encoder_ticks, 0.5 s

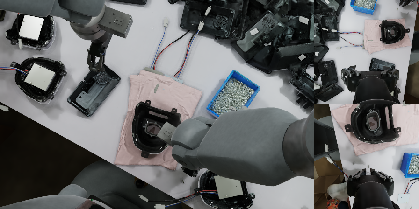R joints 47 88 -122 119 108 -35 10, 271 -134 41, -1 -17 -98, 100 -9 0, 15. L joints -70 -69 140 -112 -84 20 25, 406 207 162, 6 -5 -100, -99 -13 -5, 101. Camera 192 -46 950, 19 10 -98, 48 -88 0
2586,3051,658,3404,3278,1648,2162,15,1250,1262,3636,774,1088,2274,2331,101

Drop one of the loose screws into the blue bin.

2567,3042,659,3396,3266,1642,2173,15,1250,1262,3636,774,1088,2274,2331,102
